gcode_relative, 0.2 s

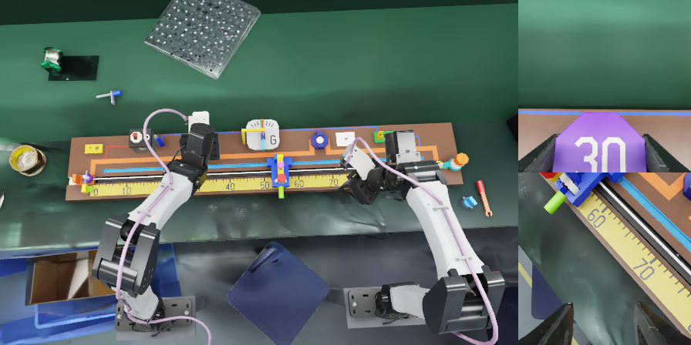R 300 -210 160, 16 50 -85, 73 -64 -25, 38. L 475 167 91, 71 0 -71, -1 -100 -1, 46. Camera 81 24 1084, 27 -1 -96, -5 -100 0

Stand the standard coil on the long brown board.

T1 G91 G1 X0.0 Y0.0 Z0.0 A0.0 B0.0 C0.0 S38.2
T2 G91 G1 X-0.4 Y-0.3 Z0.3 A0.0 B0.0 C0.0 S0.0
